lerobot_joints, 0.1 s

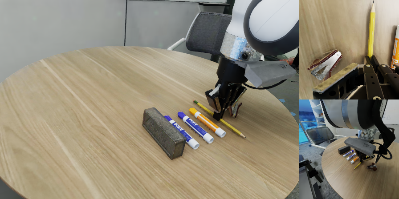R joints -13 48 9 -105 -14 153 5, 624 -44 16, 0 0 -100, -1 100 0, 7. Camera 353 387 323, 69 -50 -52, -53 -84 11
{"j1.pos": -12.9, "j2.pos": 48.0, "j3.pos": 8.6, "j4.pos": -105.1, "j5.pos": -13.5, "j6.pos": 153.5, "j7.pos": 4.7, "grip.pos": 8}

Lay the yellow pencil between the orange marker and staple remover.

{"j1.pos": -12.9, "j2.pos": 48.0, "j3.pos": 8.6, "j4.pos": -105.1, "j5.pos": -13.6, "j6.pos": 153.5, "j7.pos": 4.8, "grip.pos": 3}
